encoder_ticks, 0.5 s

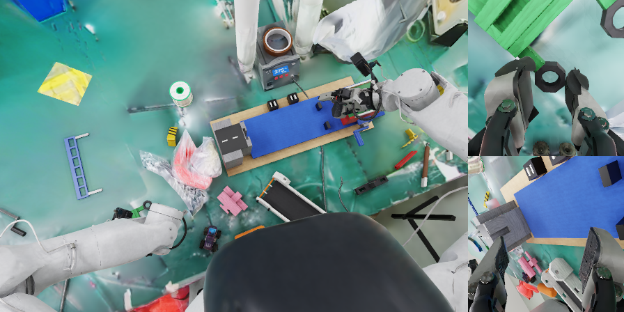R joints -5 -20 -12 -77 54 6 46, 475 -330 144, 35 60 -72, -34 -63 -70, 70. L joints 4 -44 34 -120 -128 31 67, 258 243 52, 9 24 -97, 86 -50 -4, 26. Camera 193 25 1044, 21 -5 -98, -25 -97 0
1992,1820,1910,1167,2665,2117,2566,70,2093,1547,2433,685,589,2396,2810,26

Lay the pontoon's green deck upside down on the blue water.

1992,1820,1910,1167,2665,2117,2566,70,1967,1395,2333,663,387,2502,2901,0
